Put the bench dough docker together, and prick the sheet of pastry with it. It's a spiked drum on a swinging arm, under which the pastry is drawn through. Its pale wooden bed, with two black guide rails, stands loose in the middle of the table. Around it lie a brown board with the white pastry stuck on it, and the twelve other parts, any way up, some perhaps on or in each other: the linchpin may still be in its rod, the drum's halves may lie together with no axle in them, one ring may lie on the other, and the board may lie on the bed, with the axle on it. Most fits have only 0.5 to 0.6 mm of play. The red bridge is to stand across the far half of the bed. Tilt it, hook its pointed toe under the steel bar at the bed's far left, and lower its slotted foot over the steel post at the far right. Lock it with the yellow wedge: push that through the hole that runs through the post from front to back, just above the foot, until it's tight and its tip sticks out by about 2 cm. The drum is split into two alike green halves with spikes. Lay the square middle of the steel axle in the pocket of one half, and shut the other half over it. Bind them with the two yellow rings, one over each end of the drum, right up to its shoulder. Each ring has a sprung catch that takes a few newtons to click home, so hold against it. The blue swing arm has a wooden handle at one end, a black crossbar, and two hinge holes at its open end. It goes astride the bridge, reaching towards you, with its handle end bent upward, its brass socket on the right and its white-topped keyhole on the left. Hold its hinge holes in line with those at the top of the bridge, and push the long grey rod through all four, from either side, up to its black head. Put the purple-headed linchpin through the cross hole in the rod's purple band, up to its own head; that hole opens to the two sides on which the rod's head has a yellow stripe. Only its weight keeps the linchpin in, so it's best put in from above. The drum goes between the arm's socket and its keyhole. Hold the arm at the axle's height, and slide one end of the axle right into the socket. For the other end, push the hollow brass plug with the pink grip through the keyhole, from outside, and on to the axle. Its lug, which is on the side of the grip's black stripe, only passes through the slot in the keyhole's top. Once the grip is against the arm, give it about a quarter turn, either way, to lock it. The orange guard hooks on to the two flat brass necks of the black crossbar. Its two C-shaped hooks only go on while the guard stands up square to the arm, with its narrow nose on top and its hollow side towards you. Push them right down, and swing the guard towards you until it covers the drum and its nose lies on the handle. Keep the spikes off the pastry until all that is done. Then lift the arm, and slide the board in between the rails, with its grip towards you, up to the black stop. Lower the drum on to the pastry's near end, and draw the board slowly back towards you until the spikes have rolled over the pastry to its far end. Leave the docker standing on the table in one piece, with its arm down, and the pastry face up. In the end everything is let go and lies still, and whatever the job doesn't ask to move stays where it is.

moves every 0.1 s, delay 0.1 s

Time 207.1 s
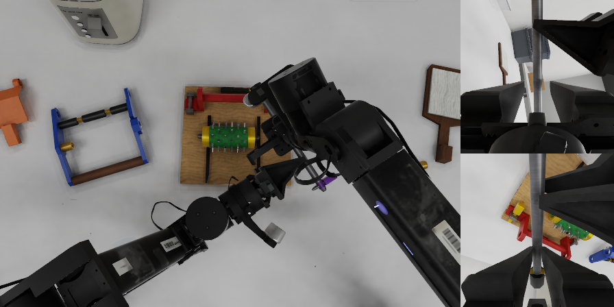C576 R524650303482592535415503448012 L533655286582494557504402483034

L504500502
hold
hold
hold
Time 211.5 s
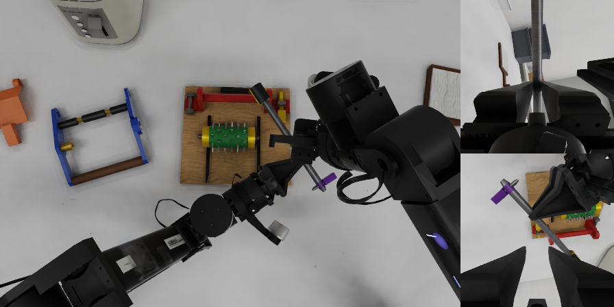C576 R535637289487595529403482514028 L534655287582494557505402483012

R509508489494520505500
R509508489494521504500
R508507489495521504500
R509507489495521504500
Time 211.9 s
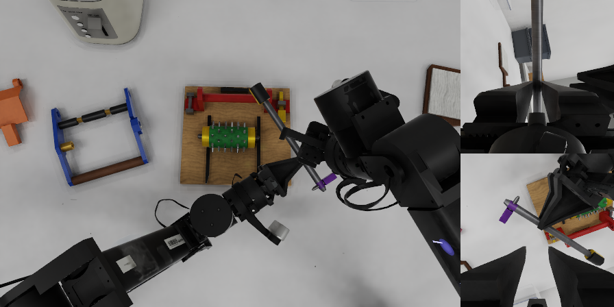C576 R539640285488596525411479539028 L534655287582494557505402483012

R509507489495520504500
R509508489495520504500
R508508489495520503500
R507506491496519503500
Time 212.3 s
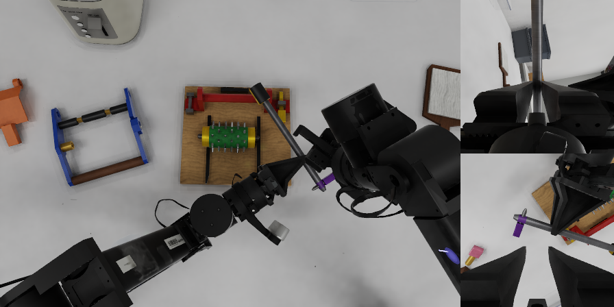C576 R542643281490597522425478562028 L534655287582494556505402483012

R506504493497514502500
R505504493497511501500
R505504493497510501500
R505505492497510501500
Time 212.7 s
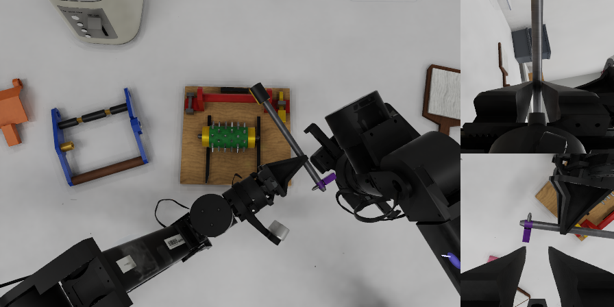C576 R543644279492597521438479575028 L534655287582494557505402483012

R505504493497509501500
R505503494497509501500
R505503494498508501500
R503502494498505500500
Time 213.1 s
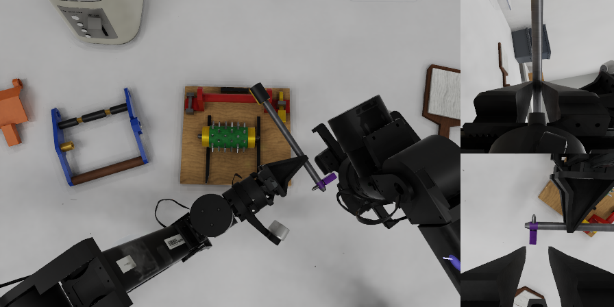C576 R545646277493598520447480582028 L534655287582494557505402483012

R501501496
R501501497
R502501498
R502501498
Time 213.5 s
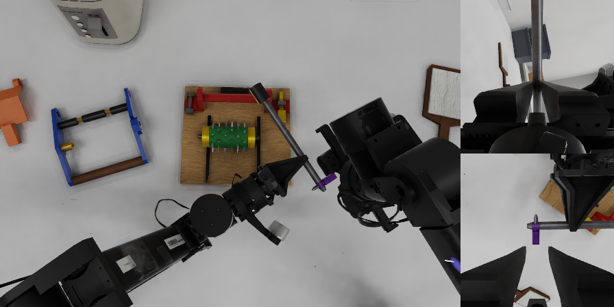C576 R545646276493598519450480584028 L534655287582494557505402483012

R501501497
R501501498
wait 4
R500505501
R500510502499499501500
R499512503
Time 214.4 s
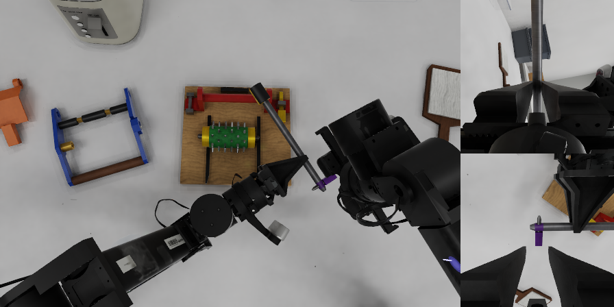C576 R545647276494598517450482585028 L534655287582494557505402483012

R498511504
R498508504
R498506504500499502500
R498505503
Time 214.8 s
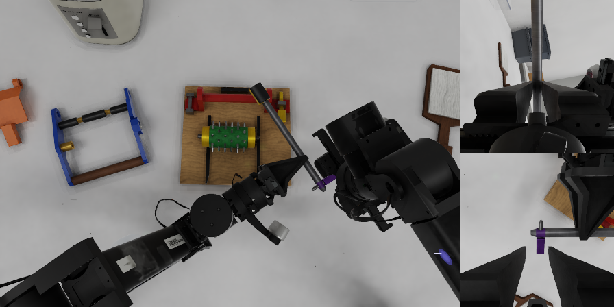C576 R545652276493598516450482585028 L534655287582494557505402483012

R498506503
R498507503
R498506503
R499503503
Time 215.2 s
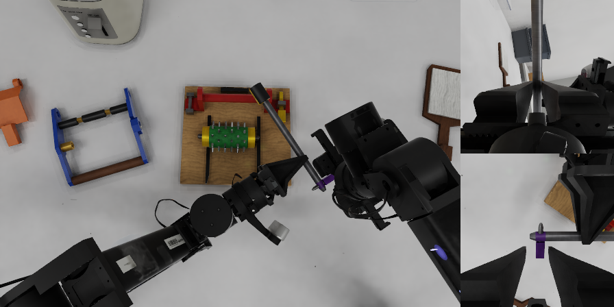C576 R545654277492598516450483585028 L534655287582494557505402483012

R499500502
R499499502
hold
hold
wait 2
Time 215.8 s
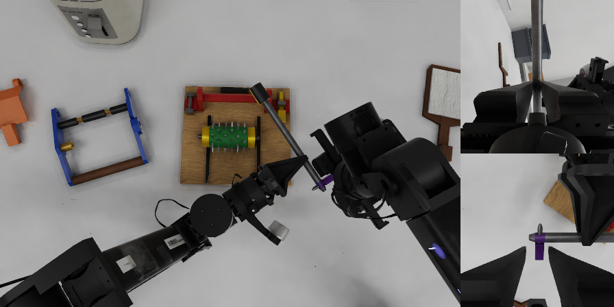C576 R545655277492598516449482584028 L534655287582494557505402483012

hold
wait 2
R500500500500500500472
R500500500500500500472
R500500500500500500487
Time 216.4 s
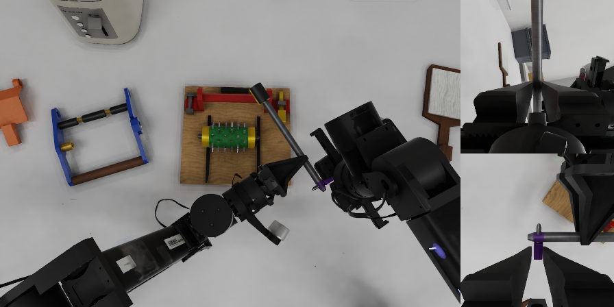C576 R545655277491598516449482584012 L534655287582494556505402483012

R500501499499500500491
R500501499499500500491
R501501499499500500491
hold
hold
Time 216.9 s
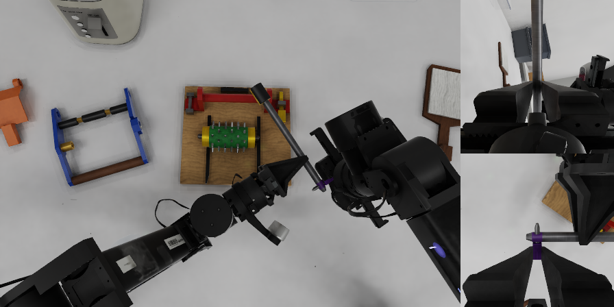C576 R545655278491598516449481584010 L534655287583495556505402483012

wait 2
R502500501
R503500502
R506499504
R507499504
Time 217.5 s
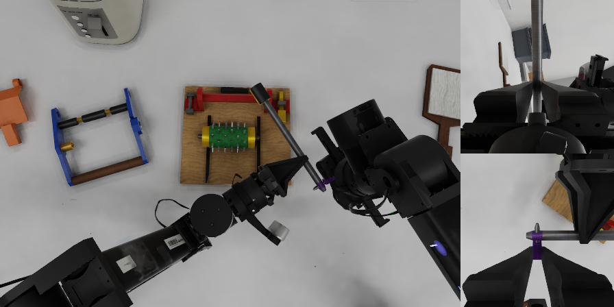C576 R545655278491598516450482584010 L534655287582495556505402483012

R507499504
R506499504
R506500504
R506499504
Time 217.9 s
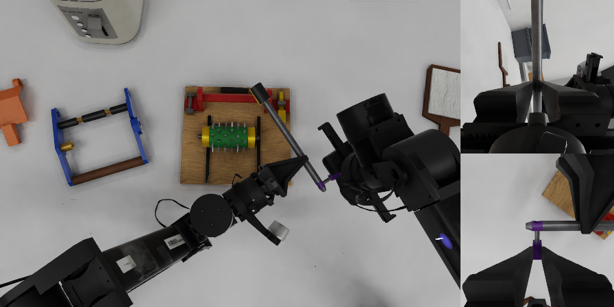C576 R548655280491598516450482584010 L534655287582494556505402483012

R507499505
R507499505
R505499504
R504499503
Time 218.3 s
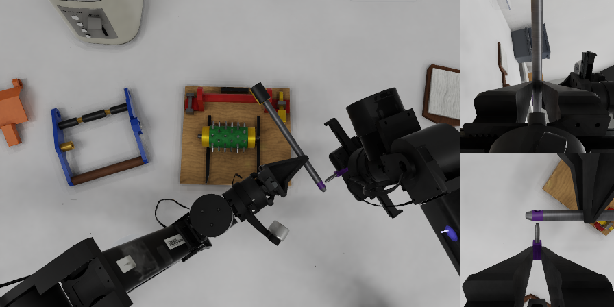C576 R551655281491598516450482585010 L534655287582494556505402483012

R502499502
hold
hold
hold
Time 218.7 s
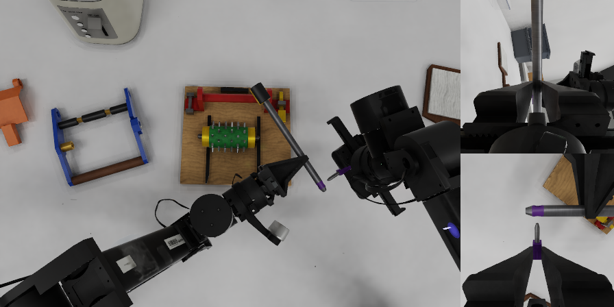C576 R551655282491598516449482584010 L534655287582494556505402483012

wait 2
R500500501501497499491 L491500501498499501490
R500502501501493499491 L481500502496498502490
R501504502500490498491 L470500503493496503490
R501505503500487497491 L465501502491496504490
R501505504500486497491 L464503501490496505490
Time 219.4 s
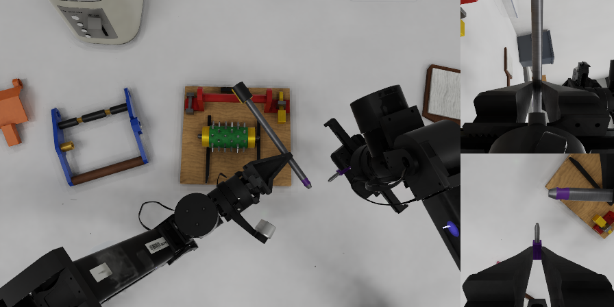C576 R552655282491599514442483579010 L525654288580500560508401489012

R501505505501486497491 L464504500490495505490
R501505505501486497491 L463505498490495505490
R501505505501486497491 L463505498490495505490
R501504504501491498491 L477505499493498503490
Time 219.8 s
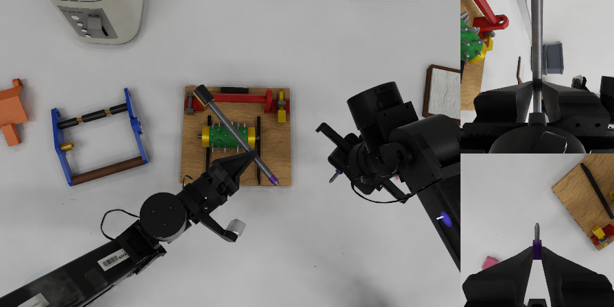C576 R552657283491599512428485568010 L510654288575512566514401502012

R501503505501490498491 L477506497492498504490
R501505505501488498491 L470506494490497505490
R501506505501486497491 L463504494489495505490
R501504504501491498491 L476507495492497503490
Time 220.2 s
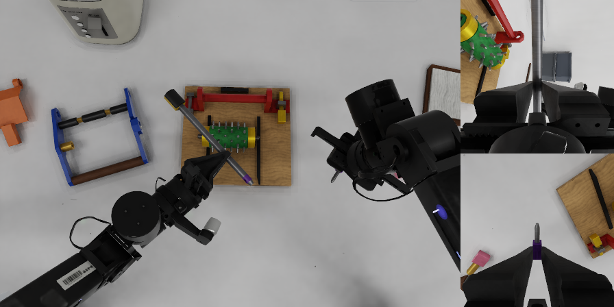C576 R552659285492599511419487557010 L499654287570522568518402512012

R501504504501491498491 L477509494491498504490
R502505504501488498491 L471508492490497505490
R502506505501486497491 L464508491489495505490
R501505503500491498491 L478509492491497504490
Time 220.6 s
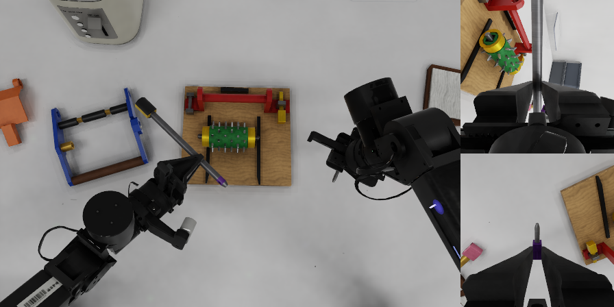C576 R552660286492599510411488545010 L487655286564532569522405524012

R501505504500490498491 L478510491490497504490
R501505505501487497491 L472509490489496504490
R501505505501486497491 L469507489489496505490
R502505506501485498491 L469509487487496505490
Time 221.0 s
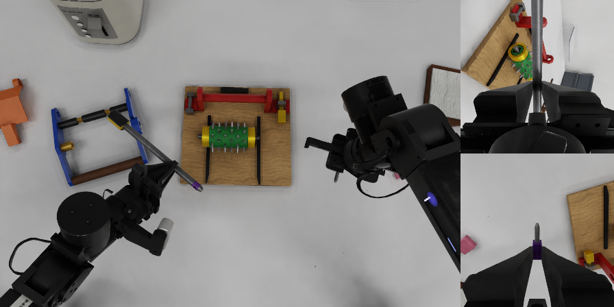C576 R553662286493599508406491532010 L476658283557544569524410537012

R502507506501484498491 L467510485486495506490
R501506505501486498491 L473509487488496505490
R500506505501485498491 L473510486487496506490
R501508505500482497491 L470509484486495506490
